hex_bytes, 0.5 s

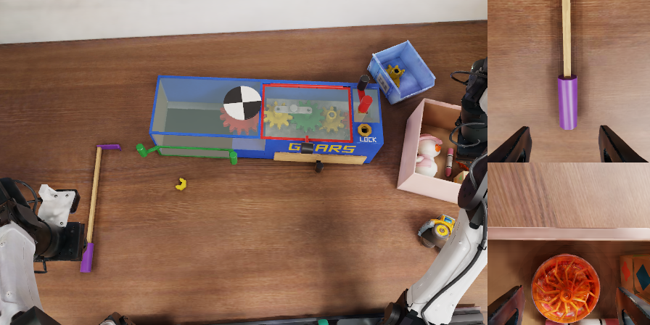R 503 836 356, 38 91 -15, -27 -5 -96, 63. L -350 796 146, 0 99 11, 100 0 2, 45. Camera 885, -1 93 37, 100 1 0

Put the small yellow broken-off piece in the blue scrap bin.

95D81F30190A7B06588DE800800800800800800899
